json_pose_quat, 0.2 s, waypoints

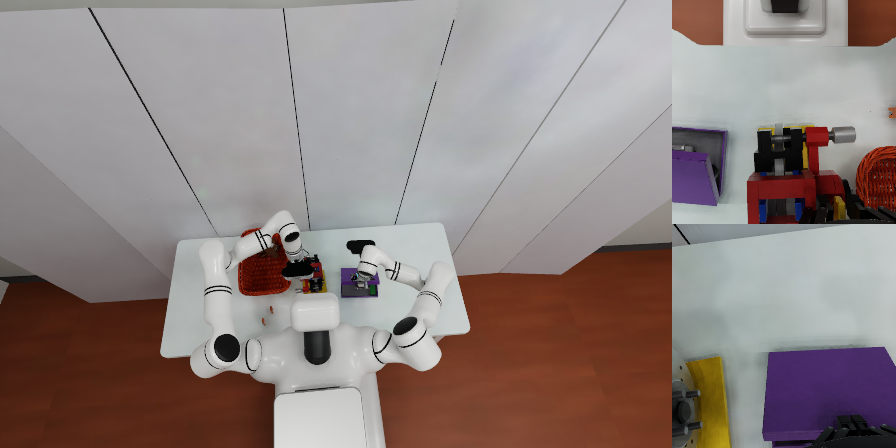R 323 -167 110, 22 -1 -98, -4 -100 0, 4. L 340 62 189, 0 -4 -100, -2 100 -4, 21. Camera -178 -34 1420, 50 -3 -87, -7 -100 0
{"right": {"position": [0.323, -0.167, 0.110], "rotation": [0.004, 0.994, -0.022, 0.109], "gripper": 0.004}, "left": {"position": [0.340, 0.062, 0.189], "rotation": [0.002, 0.011, -1.000, 0.018], "gripper": 0.021}}

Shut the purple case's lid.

{"right": {"position": [0.298, -0.165, 0.077], "rotation": [0.001, 0.994, -0.025, 0.105]}, "left": {"rotation": [0.001, 0.010, -1.000, 0.018], "gripper": 0.020}}
